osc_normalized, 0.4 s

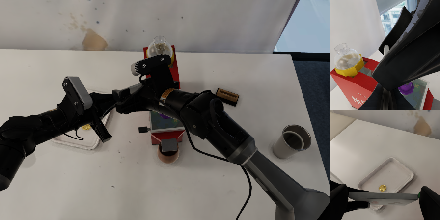R 342 62 353, 56 66 -50, 60 -74 -30, 76. L 325 101 333, 60 -75 -29, -80 -56 -22, 6. Camera -5 -18 854, 50 0 -86, 2 -100 1

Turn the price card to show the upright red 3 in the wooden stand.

[-0.002, 0.003, 0.000, 0.002, -0.001, 0.004, -0.14, 0.000, 0.000, 0.000, 0.000, 0.000, 0.000, 0.44]
